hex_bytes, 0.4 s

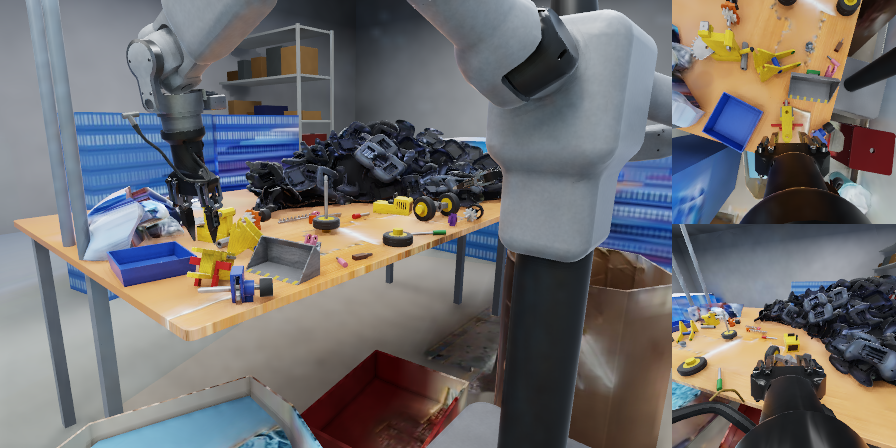R 366 187 1287, -83 38 42, 45 0 89, 49. L -235 196 744, 6 99 14, 90 0 -44, 45. Camera 295, 0 23 97, 100 0 0

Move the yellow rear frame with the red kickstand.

7498637D57CD7D98017408008008008008008007EA
